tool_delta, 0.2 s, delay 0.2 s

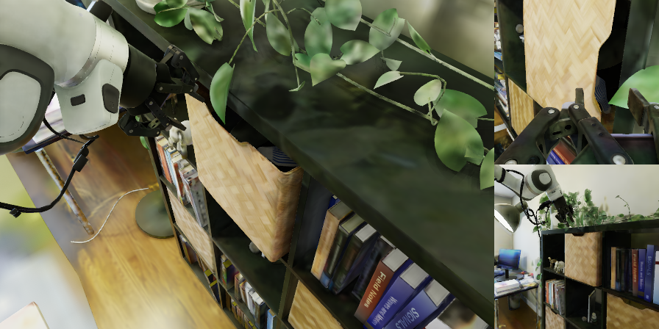R -95 391 448, 46 79 40, 59 -61 52, 50. Camera 778, 0 76 65, 100 0 0

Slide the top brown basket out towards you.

R498496496496496505501
